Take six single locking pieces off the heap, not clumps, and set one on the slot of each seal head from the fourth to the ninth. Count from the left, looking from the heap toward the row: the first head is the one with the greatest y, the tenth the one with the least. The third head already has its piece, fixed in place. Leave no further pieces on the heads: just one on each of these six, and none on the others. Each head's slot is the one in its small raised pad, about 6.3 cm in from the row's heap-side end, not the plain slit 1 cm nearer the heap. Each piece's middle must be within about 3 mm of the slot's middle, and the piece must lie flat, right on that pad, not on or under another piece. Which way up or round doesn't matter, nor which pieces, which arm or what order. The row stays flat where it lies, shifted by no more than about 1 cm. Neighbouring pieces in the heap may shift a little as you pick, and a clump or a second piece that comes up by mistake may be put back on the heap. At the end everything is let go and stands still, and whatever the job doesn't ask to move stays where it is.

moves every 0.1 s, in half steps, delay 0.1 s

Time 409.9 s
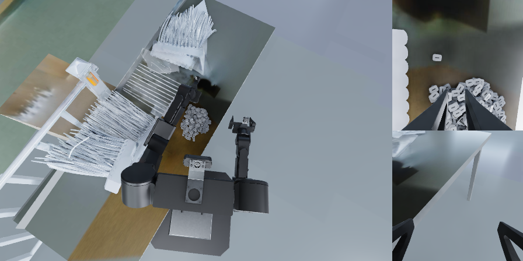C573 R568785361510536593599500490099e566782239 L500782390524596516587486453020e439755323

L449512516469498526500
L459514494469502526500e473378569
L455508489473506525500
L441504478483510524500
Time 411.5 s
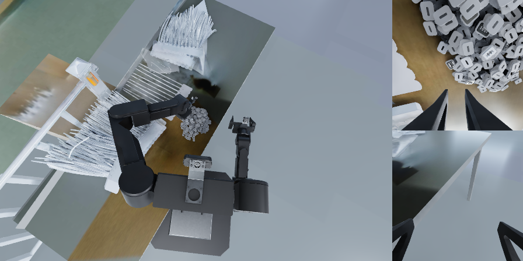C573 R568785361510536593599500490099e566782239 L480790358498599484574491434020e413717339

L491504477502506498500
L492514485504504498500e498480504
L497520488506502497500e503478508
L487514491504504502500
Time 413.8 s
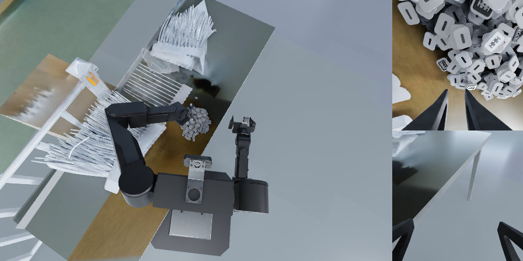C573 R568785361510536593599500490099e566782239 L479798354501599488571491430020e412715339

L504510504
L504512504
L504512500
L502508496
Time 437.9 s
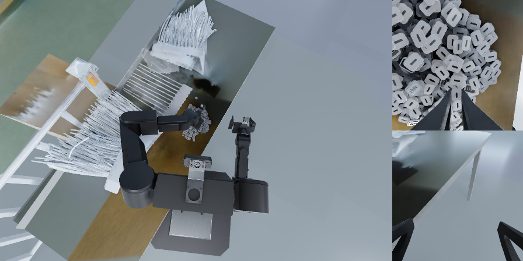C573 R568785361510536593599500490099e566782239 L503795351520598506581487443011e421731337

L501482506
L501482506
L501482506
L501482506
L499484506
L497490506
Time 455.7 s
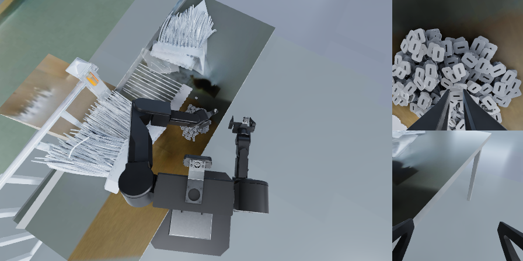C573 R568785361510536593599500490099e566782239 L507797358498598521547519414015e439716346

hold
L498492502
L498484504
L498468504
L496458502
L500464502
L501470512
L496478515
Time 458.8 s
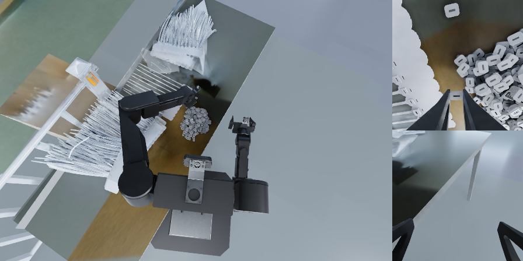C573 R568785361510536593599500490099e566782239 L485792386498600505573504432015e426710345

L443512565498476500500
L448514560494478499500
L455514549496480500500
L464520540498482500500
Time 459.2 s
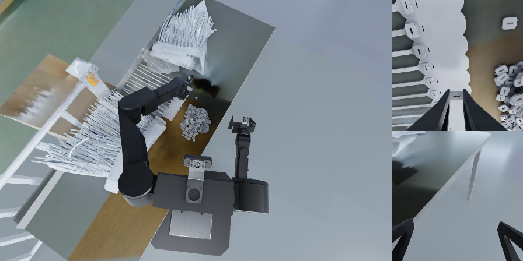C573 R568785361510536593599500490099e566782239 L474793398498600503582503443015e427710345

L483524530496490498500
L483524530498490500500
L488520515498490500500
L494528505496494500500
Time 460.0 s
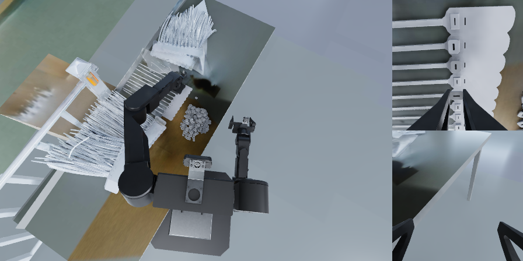C573 R568785361510536593599500490099e566782239 L470796405500600501585501448015e432712346

L502528496
L505528493
L507530493
L507530493
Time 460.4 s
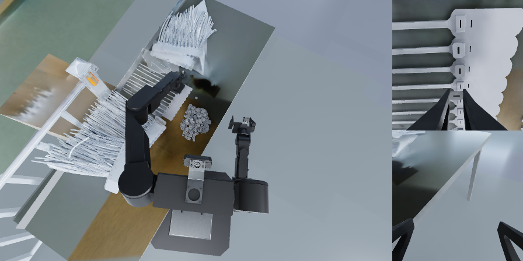C573 R568785361510536593599500490099e566782239 L470798406500600501586501448015e434713346

L505526491
L503522492
L503520492
L503518492
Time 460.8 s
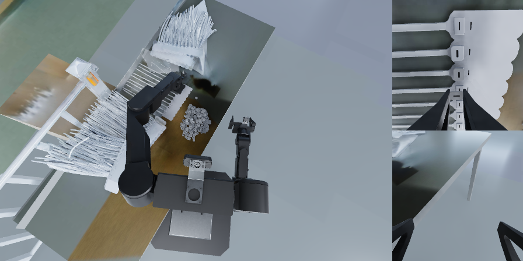C573 R568785361510536593599500490099e566782239 L470799406500600501586501449015e435714346

L505518489
L505518489
L505518489
L505518489
L505518489
L505516491
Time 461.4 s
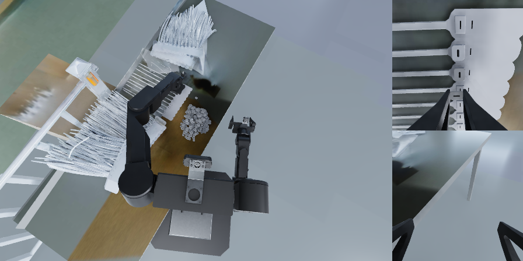C573 R568785361510536593599500490099e566782239 L471801405500600500586500449015e435714346

L504508498
hold
hold
hold
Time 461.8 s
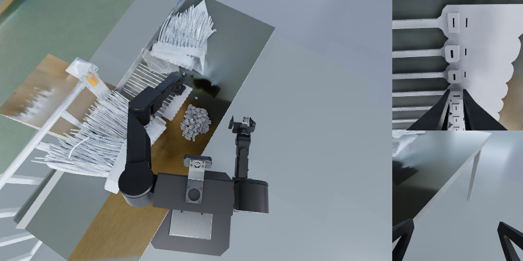C573 R568785361510536593599500490099e566782239 L471801405500600500586500449015e436715346

hold
hold
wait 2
L500500500500500500520
L500500500500500500520
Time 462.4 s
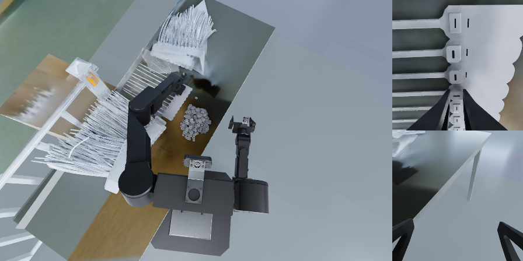C573 R568785361510536593599500490099e566782239 L471801405500600500586500449024e436715346

L500502500500500500510
hold
hold
hold
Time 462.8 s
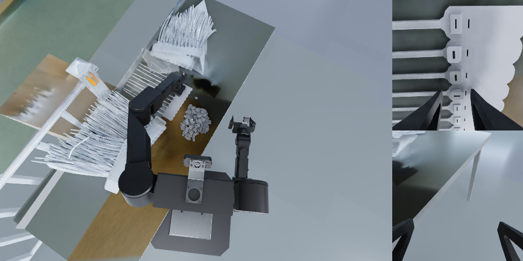C573 R568785361510536593599500490099e566782239 L471801405500600500586500449034e436715346

L503480494
L509460489498500502500
L533450470492506505500
L544450463491504507500
L540454478498506502500
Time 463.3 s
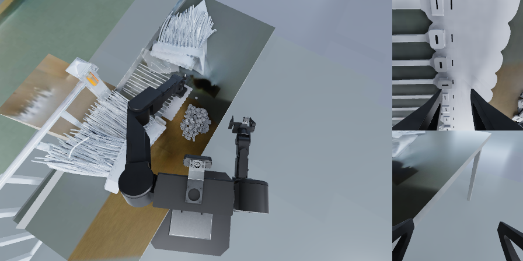C573 R568785361510536593599500490099e566782239 L474798399495600493587501451034e435714346

L543464473498508502500
L546470457497506506500
L552470458496508504500
L563466455498510502487
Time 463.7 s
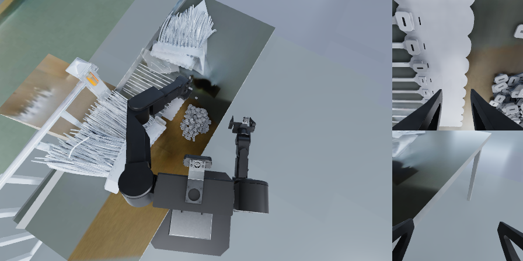C573 R568785361510536593599500490099e566782239 L481795391491599489587503450034e436712347

L562468457500508504487e527468509
L548472465500510502494e523464510
L538478476504510504500
L532484476504504500500
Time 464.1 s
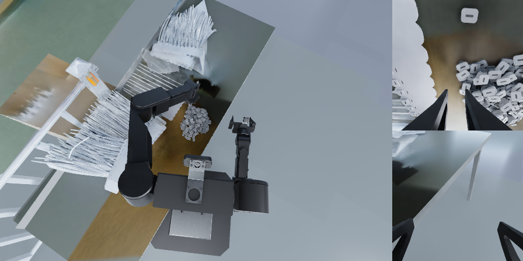C573 R568785361510536593599500490099e566782239 L490793384488599488586504449020e440709348

L531490474504506500500
L526490481504508500500e515478504
L519502488504506498500e515482504
L510500501508504499500
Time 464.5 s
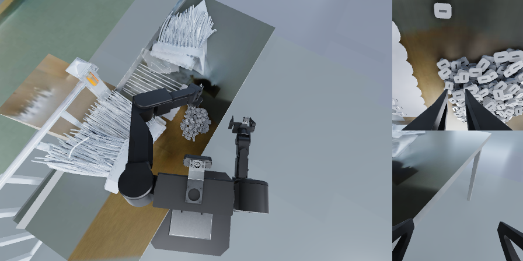C573 R568785361510536593599500490099e566782239 L494794380490599490585504448020e442709348

L508498503508502499500
L512502497506504499500
L511502495504506498500
L510500497
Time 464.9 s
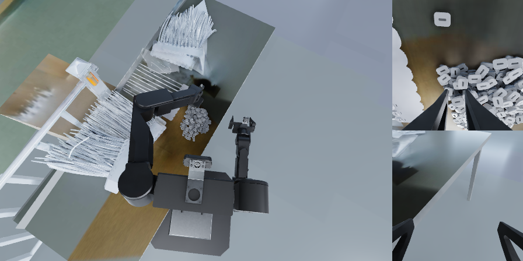C573 R568785361510536593599500490099e566782239 L495795382491599495585505448020e443709348

L506502497
L504506498
L504510498
L502510496e510496501
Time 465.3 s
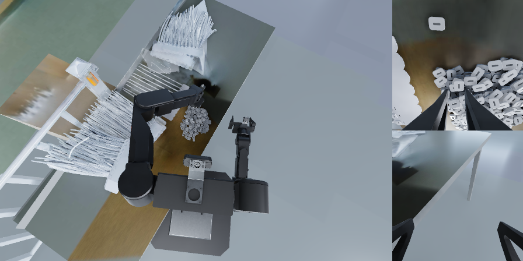C573 R568785361510536593599500490099e566782239 L497795381492600495584504447020e444709348

L498504500e508492501
L494496505
L494496505
L494496505
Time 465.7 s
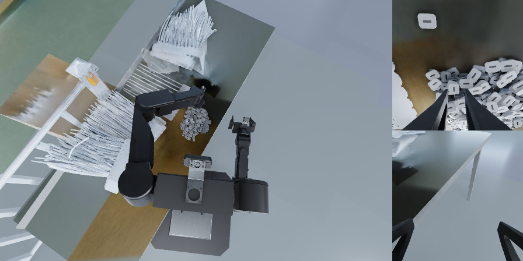C573 R568785361510536593599500490099e566782239 L497797380492600494585503447020e444709348

L494494505
L494494505
L494496505
L494496505
L494496505
L494494505
L494494505
L494498503
L494500503
L494498503
L494498503
L494498503
L494498503
L494498503
L498498502
L498498502
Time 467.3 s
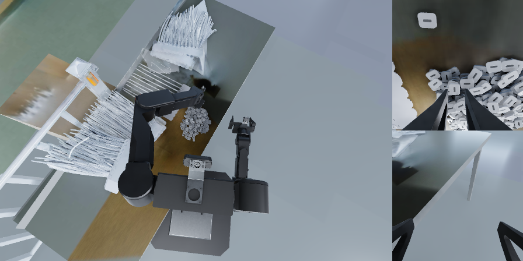C573 R568785361510536593599500490099e566782239 L497797380492599494584504446020e445709348

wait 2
L498500504
L501504506
L501508508
L501512508
L505506506
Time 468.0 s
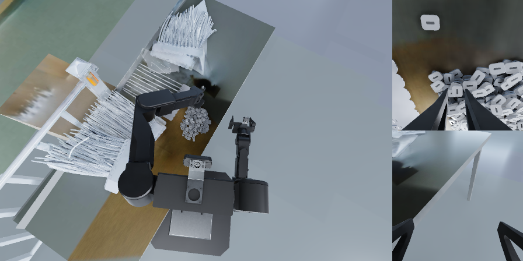C573 R568785361510536593599500490099e566782239 L496798381491599495584505446020e445709348

L504502502
L504500500
L504500500
L504500500
L504500500
L504500500
L504500500
L504500500
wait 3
L502504500
L504504500
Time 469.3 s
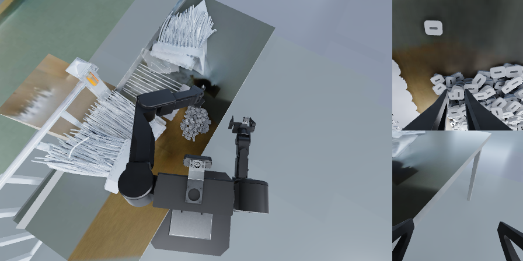C573 R568785361510536593599500490099e566782239 L497798382491599495584505446020e446709348

L504504498
L502504496
L500506496
L500506496
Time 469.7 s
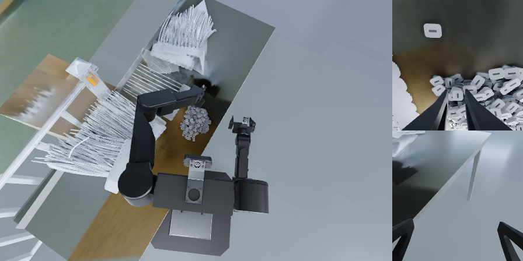C573 R568785361510536593599500490099e566782239 L497798382491599496584505446020e446709348

L500506496
L500504496
L500504496
L500504496
L500504496
L500504496
L500504496
L500504496
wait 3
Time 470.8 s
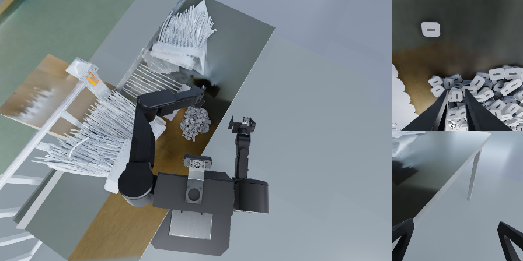C573 R568785361510536593599500490099e566782239 L497799382491599495584505446020e446710348

L500500500500500500491
L500500500500500500491
hold
hold
hold
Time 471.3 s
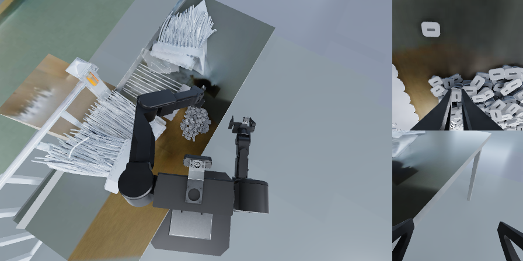C573 R568785361510536593599500490099e566782239 L497798382491599495584505446011e446710348

hold
L500490504
L499482508
L499468506
L496458502
L498464502
L499472506
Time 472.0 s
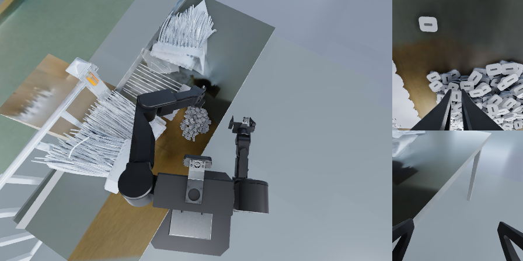C573 R568785361510536593599500490099e566782239 L498796381491599494584505446011e446709348

L493482509
L493486507
L491486507
L493486507
L493486507
L493486507
L493486507
L493486507
L495486507
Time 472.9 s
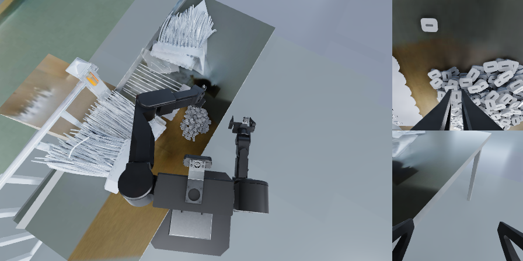C573 R568785361510536593599500490099e566782239 L497795381491599494584505446011e445708349

L496490504
hold
hold
hold
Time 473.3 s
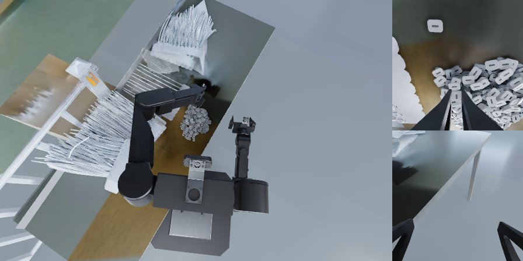C573 R568785361510536593599500490099e566782239 L497794382491599495584505446011e444706349

hold
L487488507
L475478515502498498500
L451482530504496498500
L440494537504498496500
L458502525
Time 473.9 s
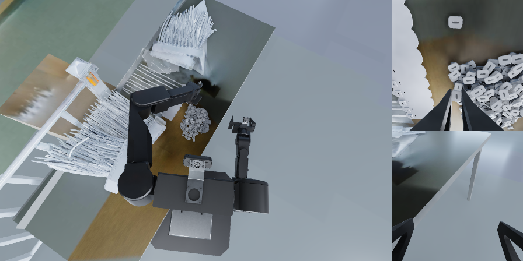C573 R568785361510536593599500490099e566782239 L490791385493600495584503446011e439704348

L457508527504496498500
L449512534503498494500
L440512537504492498500
L426518542504490500500
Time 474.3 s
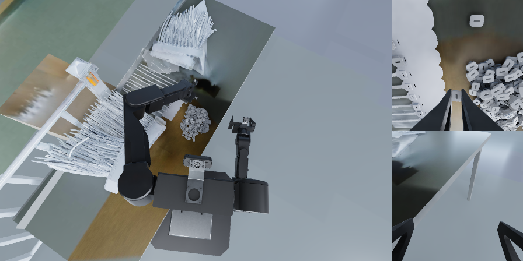C573 R568785361510536593599500490099e566782239 L481791390497600497585501447011e432704348

L440520537504496498500
L453518527502494500500
L454524523500492500500
L462530518500496498500
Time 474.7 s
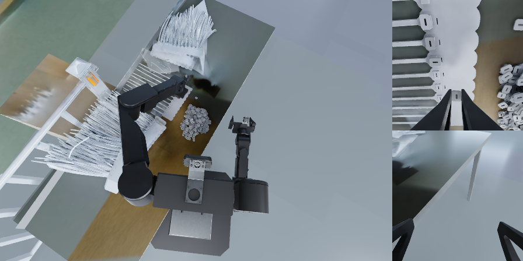C573 R568785361510536593599500490099e566782239 L474791396499600500585500447011e428704347

L461534514
L465538512500494502500
L477536509e502532496
L486536504e504532496
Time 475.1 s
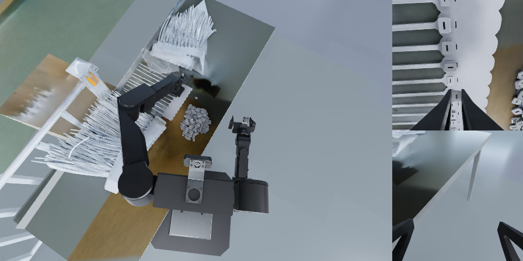C573 R568785361510536593599500490099e566782239 L469795400500600502585501448011e427706346

L496536498
L492530499
L500524498
L508526497
